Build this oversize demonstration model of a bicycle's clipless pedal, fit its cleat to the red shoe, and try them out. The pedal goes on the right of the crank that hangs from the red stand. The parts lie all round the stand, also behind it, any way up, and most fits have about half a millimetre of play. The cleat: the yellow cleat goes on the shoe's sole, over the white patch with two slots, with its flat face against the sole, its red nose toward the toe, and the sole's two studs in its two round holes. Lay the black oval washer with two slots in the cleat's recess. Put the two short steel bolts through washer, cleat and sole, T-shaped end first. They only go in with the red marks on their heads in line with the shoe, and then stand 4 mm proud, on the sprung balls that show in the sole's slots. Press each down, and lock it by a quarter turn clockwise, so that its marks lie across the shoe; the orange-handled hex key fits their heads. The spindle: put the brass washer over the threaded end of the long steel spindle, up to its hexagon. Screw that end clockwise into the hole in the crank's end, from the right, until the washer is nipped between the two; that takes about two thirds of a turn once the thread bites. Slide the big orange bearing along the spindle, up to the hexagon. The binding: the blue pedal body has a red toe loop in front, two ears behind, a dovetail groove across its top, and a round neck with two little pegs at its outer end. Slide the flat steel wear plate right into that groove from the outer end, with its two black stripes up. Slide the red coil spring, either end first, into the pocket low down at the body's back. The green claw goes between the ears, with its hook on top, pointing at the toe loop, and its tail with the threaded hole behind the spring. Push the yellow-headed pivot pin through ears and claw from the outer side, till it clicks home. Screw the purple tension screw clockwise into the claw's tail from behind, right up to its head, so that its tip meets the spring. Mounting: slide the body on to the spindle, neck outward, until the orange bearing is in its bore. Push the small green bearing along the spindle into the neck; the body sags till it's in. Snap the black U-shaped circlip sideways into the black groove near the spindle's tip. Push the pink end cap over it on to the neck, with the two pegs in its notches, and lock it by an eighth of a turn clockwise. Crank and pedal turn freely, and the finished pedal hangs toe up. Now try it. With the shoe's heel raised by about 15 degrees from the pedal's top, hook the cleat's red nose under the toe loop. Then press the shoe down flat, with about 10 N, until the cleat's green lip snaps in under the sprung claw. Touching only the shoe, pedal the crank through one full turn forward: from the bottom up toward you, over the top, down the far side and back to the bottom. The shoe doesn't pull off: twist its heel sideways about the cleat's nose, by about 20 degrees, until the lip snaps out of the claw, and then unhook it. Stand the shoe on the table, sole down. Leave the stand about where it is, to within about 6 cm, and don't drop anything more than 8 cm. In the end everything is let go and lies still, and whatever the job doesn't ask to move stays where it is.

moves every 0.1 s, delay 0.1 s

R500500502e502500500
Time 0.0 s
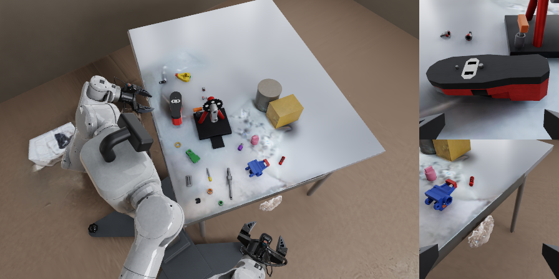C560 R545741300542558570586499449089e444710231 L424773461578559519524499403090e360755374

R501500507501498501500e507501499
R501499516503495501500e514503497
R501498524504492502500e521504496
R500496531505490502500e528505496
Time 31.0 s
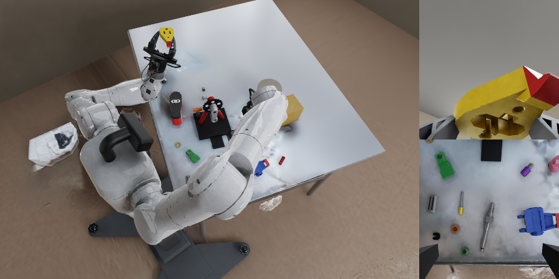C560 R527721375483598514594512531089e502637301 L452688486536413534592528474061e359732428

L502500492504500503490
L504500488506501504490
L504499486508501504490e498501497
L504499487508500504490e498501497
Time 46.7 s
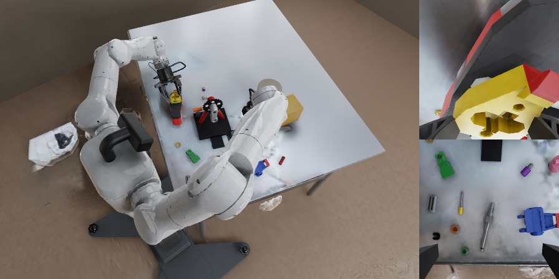C560 R527721375483598514594512531089e502637301 L451783475532576443580511559060e401690454

L500503500
L500502500
L500502500
L501502500
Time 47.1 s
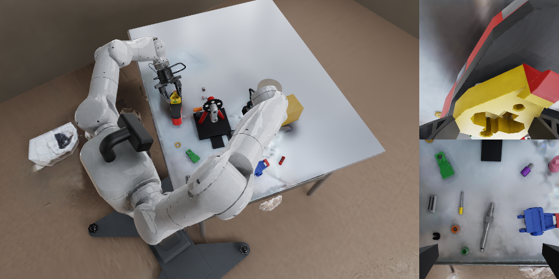C560 R527721375483598514594512531089e502637301 L451784475531576443580511559060e401691454

L501502500
L501502500
hold
L500502500
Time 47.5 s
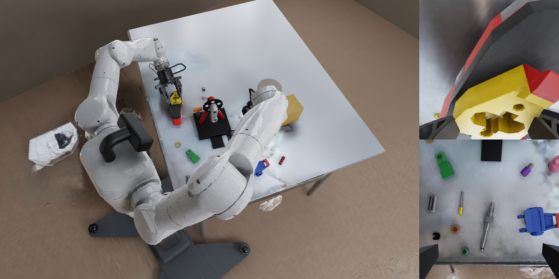C560 R527721375483598514594512531089e502637301 L451785475531576443580511559060e402691454

L500502500
L500502499
L500503499
L500502500
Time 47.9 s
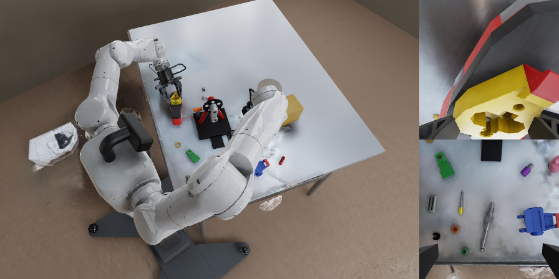C560 R527721375483598514594512531089e502637301 L451786475532576443580511559060e402691454

L500500500
hold
hold
hold
L500500500500500500514
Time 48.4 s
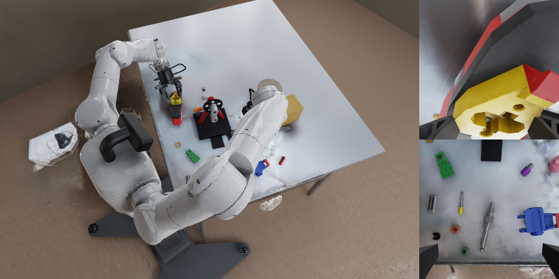C560 R527721375483598514594512531089e502637301 L451786475532576443580511559060e402691454

L500500500500500500514
L500500500500500500512
hold
hold
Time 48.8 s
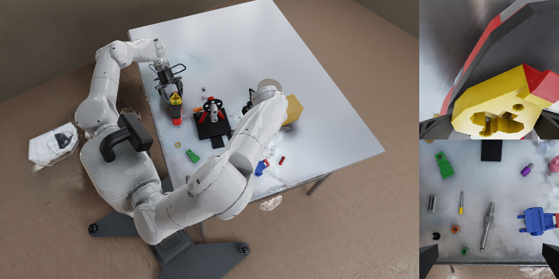C560 R527721375483598514594512531089e502637301 L451786475532576443580511559073e402691454

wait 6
L498496503
L497492506
L494486513501499500500
L492482518501497501500
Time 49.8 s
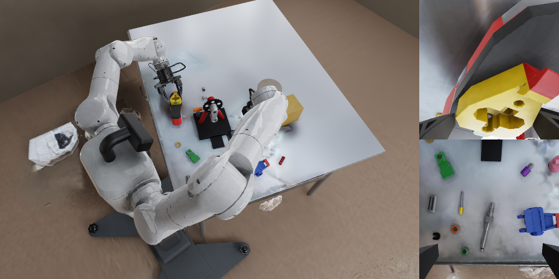C560 R527721375483598514594512531089e502637301 L450784476531576442580512558073e402691454

L493487518502494502500
L494494516502493503500
L493497514502493504500
L495498509502495503500
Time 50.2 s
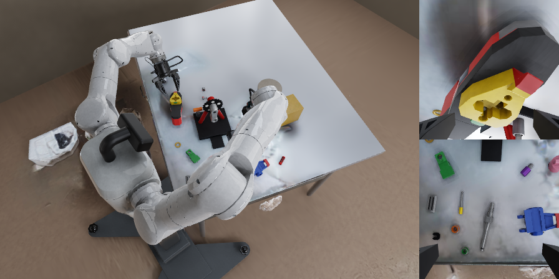C560 R527721375483598514594512531089e502637301 L447780483532578447575513565073e400690454

L495500508502494503500
L494502511502491505500
L493503513503490506500
L496502508502494503500
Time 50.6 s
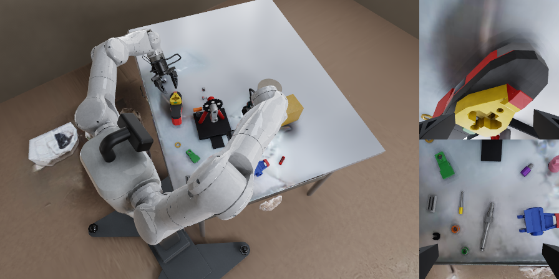C560 R527721375483598514594512531089e502637301 L445780487533582453566516573073e399688454

L496501508502494503466
L494503512503491505466
L493503513503490506480
L496501507501494503500e503495499
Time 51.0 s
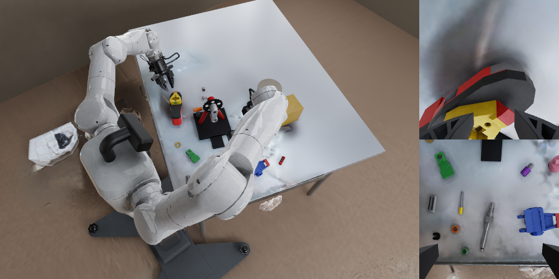C560 R527721375483598514594512531089e502637301 L443782491532586460556517581042e398686454

L496501507502495503500
L493503512503492506500
L493502513503490506500
L496501508502494503500
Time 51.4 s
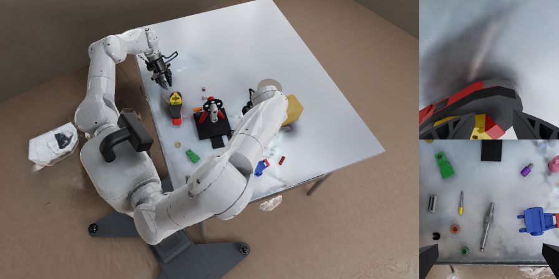C560 R527721375483598514594512531089e502637301 L440783495531589466545518587040e398684453

L497501507502494503500
L494503511503491505500
L493503513503491506500
L496501508501495503500
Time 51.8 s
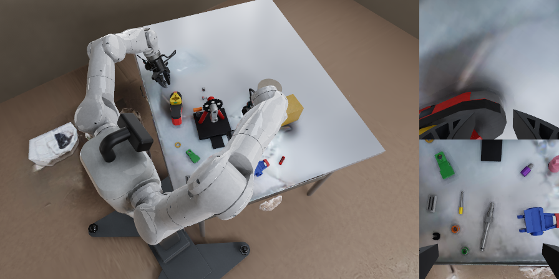C560 R527721375483598514594512531089e502637301 L438784499528592472534517593040e398683453

L497501508502494503500
L494504511503491505500
L494503512503490506500
L496501507501494503500
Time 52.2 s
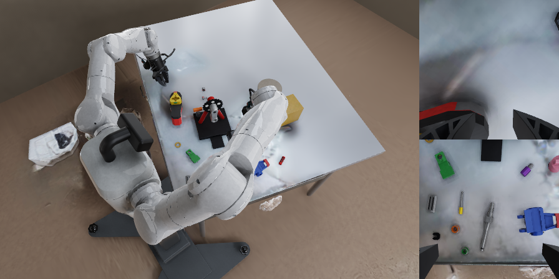C560 R527721375483598514594512531089e502637301 L436786503525594479522516596040e398682453

L496501507502494503500
L494503511503491505500
L494503512503490506500
L497502508501495504500
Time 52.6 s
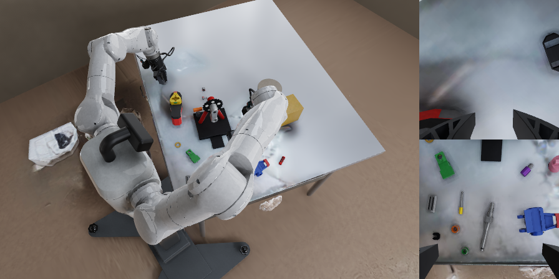C560 R527721375483598514594512531089e502637301 L434786507521597484509514599040e399682453

L496503508501495504500
L494504510503492505500
L495503510503491505500
L496502507501494503500
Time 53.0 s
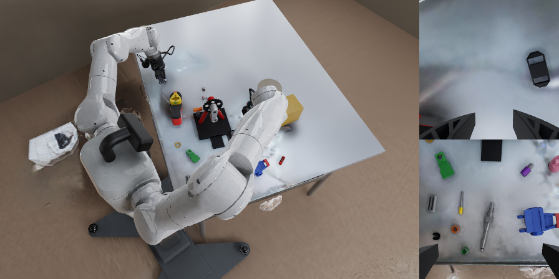C560 R527721375483598514594512531089e502637301 L432788511516598489498511599040e401683453

L496502508502495503500
L495503508502493504500
L497502507501494503500
L497503507501495503500
